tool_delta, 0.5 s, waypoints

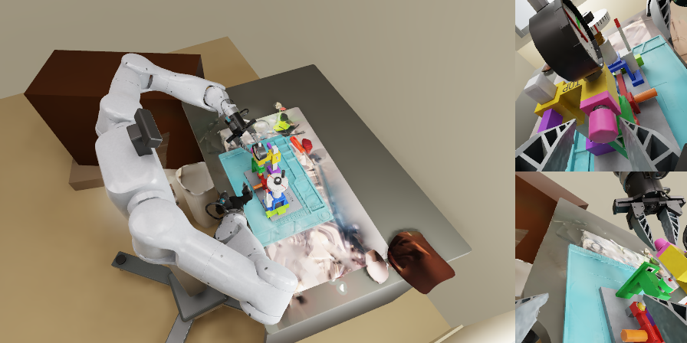R -88 1016 637, -3 31 95, 86 -48 19, 81. L -13 981 798, 60 43 -67, -78 51 -37, 37. Camera 1118, 0 82 57, 100 0 0

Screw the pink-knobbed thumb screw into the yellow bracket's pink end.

R500500500500500500501 L501503501503501500467
